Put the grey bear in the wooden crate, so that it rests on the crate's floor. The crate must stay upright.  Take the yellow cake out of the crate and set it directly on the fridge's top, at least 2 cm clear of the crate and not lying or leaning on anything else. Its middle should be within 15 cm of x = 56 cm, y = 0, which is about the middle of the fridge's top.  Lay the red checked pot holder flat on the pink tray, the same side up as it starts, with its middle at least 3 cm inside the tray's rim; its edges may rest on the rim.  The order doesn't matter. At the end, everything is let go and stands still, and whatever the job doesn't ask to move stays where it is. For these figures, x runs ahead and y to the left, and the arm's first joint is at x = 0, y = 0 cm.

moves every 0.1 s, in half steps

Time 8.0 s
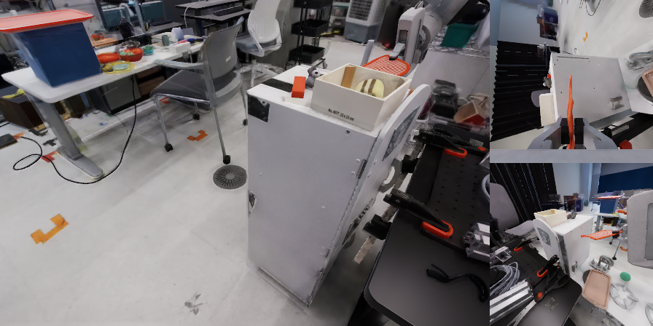C541 R606557431429538441534592519005e646460372

R518554506510520486500
R518554500508520488500
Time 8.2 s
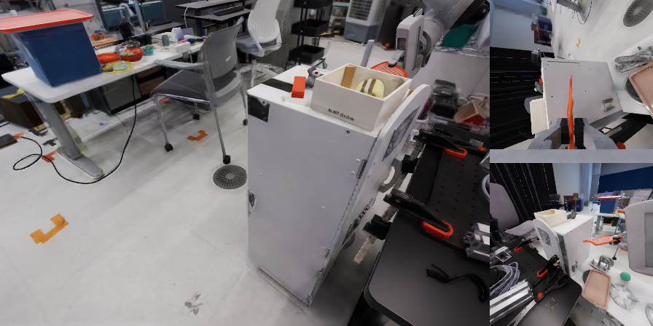C541 R609563432427544447541589519005e645459372

R512552494508518492500
R508556498510518488500
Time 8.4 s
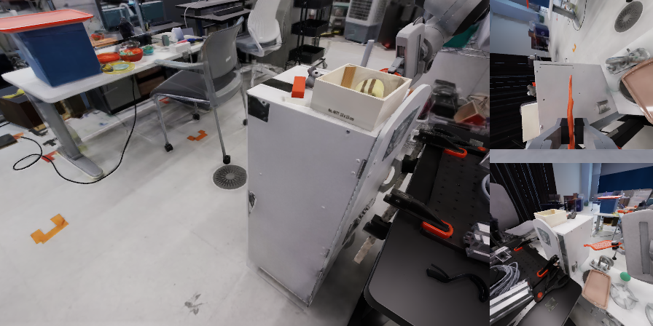C541 R610568432426548454545587519005e645459372

R508566494510520486500
R506568492508520488500
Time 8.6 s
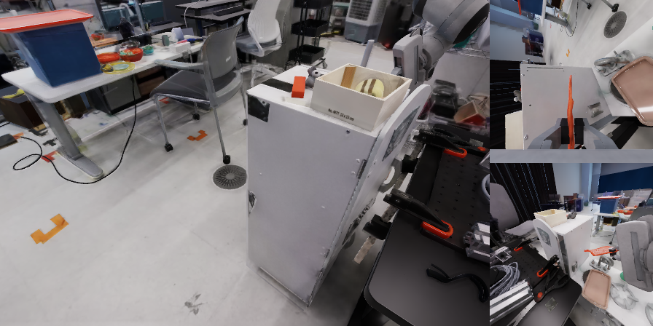C541 R611576432425553460551584518005e644459372

R508568496510520488500
R510566496510520488500
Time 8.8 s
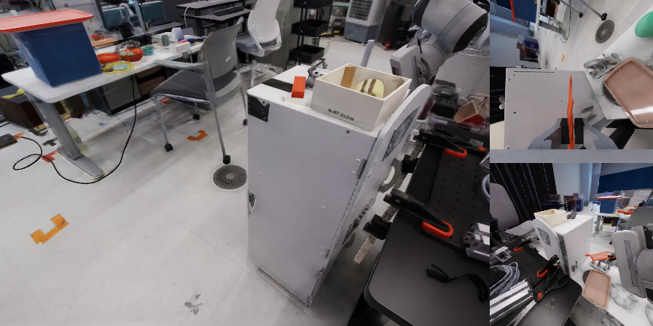C541 R612583431425558468556581517005e643460372

R508568494508520488500
R508568494508520488500
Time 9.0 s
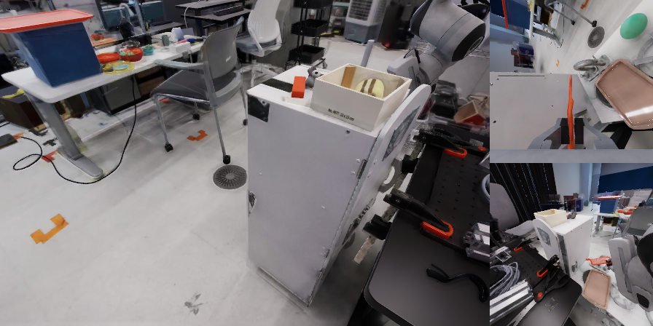C541 R613590431426562475561578514005e642462372

R508568496510520488500
R506566496508516490500
